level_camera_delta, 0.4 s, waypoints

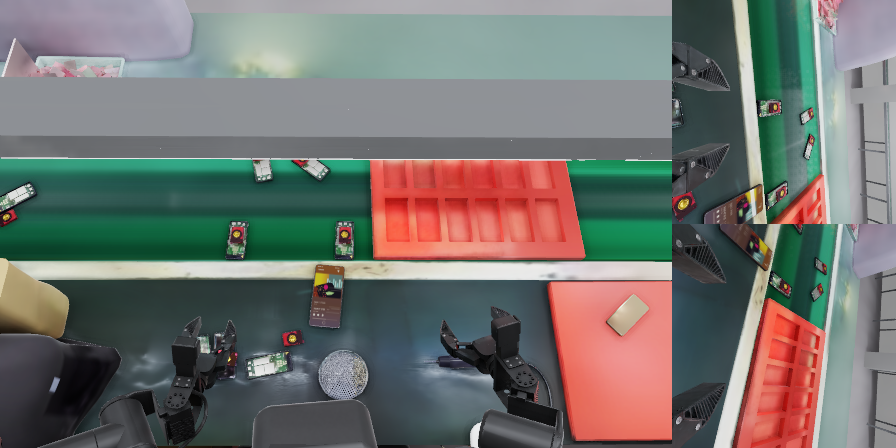R 298 1143 303, -23 59 78, 96 2 27, 108. L -255 1176 282, 9 53 84, 99 0 -11, 65. Camera 1334, 1 91 41, 100 -1 0

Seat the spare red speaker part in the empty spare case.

L505602456444499505499
